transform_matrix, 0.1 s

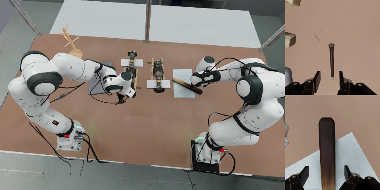R 459 -424 70, 0 0 -100, -89 45 0, 74. L 262 186 65, -8 22 -97, -94 -35 0, 41. Camera -183 -18 1175, 42 2 -91, 8 -100 2
right matrix: -0.451 -0.892 -0.005 0.459 -0.892 0.451 -0.004 -0.424 0.005 0.003 -1.000 0.070; gripper: 0.074
left matrix: 0.343 -0.936 -0.081 0.262 -0.909 -0.352 0.221 0.186 -0.235 -0.002 -0.972 0.065; gripper: 0.041

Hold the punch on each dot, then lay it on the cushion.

right matrix: -0.451 -0.893 -0.004 0.458 -0.893 0.451 -0.003 -0.425 0.005 0.002 -1.000 0.063
left matrix: 0.342 -0.936 -0.085 0.261 -0.909 -0.353 0.223 0.185 -0.239 0.001 -0.971 0.059; gripper: 0.040
